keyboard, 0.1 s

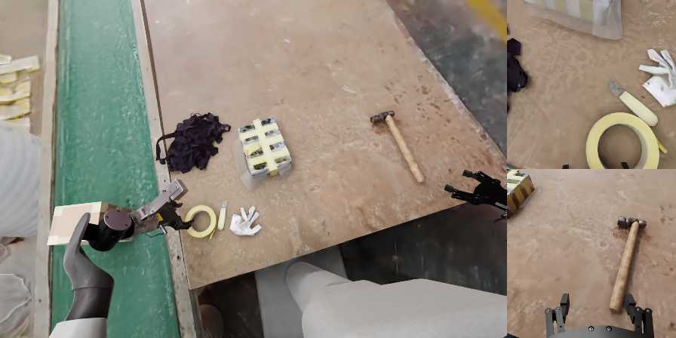R 560 600 169, -46 57 68, 83 1 55, 71. L -268 711 100, 33 91 27, 63 0 -78, 66. Camera 778, -4 94 34, 100 5 0

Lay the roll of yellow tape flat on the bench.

L> d1 f3 w3 x10
